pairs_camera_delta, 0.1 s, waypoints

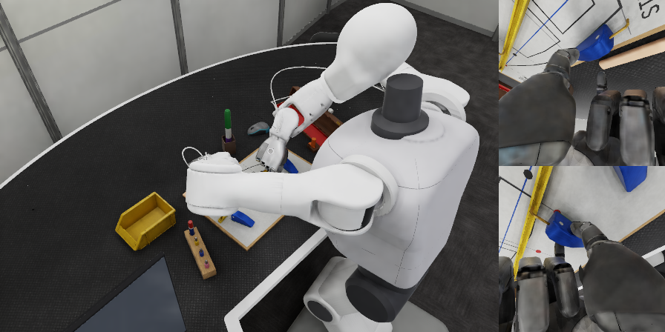R 80 44 1425, -8 63 77, 71 -50 48, 24, tips -51 -80 195, -48 -112 195, -28 -79 95, -8 -80 88, 11 -87 81. L -129 51 1394, 7 59 80, -84 -40 37, 43, tips -52 74 192, -52 127 193, -26 85 90, -5 87 85, 13 92 75. Camera 1111, 0 -69 -73

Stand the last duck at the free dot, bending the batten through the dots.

R: position x=+1 y=+6 z=+4 rotation rx=+0.1 ry=+0.0 rz=-0.1 grip=-13 | L: position x=+1 y=+20 z=+18 rotation rx=-0.1 ry=+0.6 rz=+0.5 grip=-4 thumb thumb_x=+0 thumb_y=+0 thumb_z=+0 index index_x=+0 index_y=-1 index_z=+0
